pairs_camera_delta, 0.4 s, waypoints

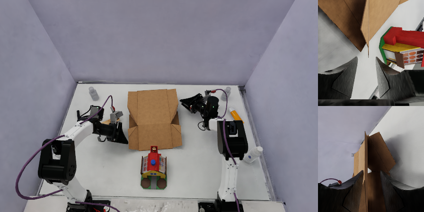R 143 -25 1091, -61 -53 59, 32 52 79, 32. L -180 183 975, 78 26 57, 60 -8 -79, 36. Camera 980, -1 -56 -83

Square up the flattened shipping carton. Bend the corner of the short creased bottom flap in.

R: position x=-5 y=-16 z=+2 rotation rx=+0.6 ry=+0.1 rz=+1.1 grip=-1 | L: position x=+0 y=+0 z=+0 rotation rx=+0.0 ry=-0.1 rz=+0.1 grip=-1
